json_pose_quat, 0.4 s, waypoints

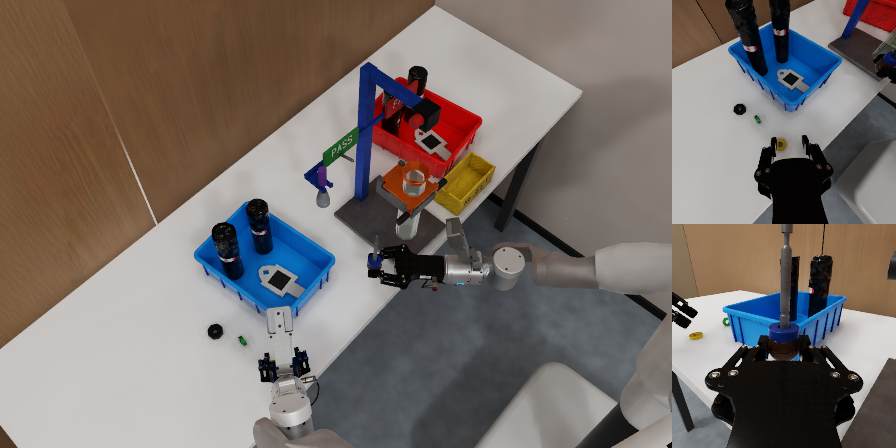R 535 102 79, 76 65 -1, 65 -76 0, 30. L 541 352 54, 58 -41 -71, -58 -82 0, 48. Camera 168 610 1183, 37 -40 -84, -73 -68 0
{"right": {"position": [0.535, 0.102, 0.079], "rotation": [0.244, -0.666, -0.245, -0.661], "gripper": 0.030}, "left": {"position": [0.541, 0.352, 0.054], "rotation": [0.116, 0.880, -0.281, 0.366], "gripper": 0.048}}

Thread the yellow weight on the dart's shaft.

{"right": {"position": [0.535, 0.103, 0.079], "rotation": [0.244, -0.666, -0.245, -0.662], "gripper": 0.000}, "left": {"position": [0.544, 0.365, 0.050], "rotation": [0.113, 0.882, -0.278, 0.364]}}
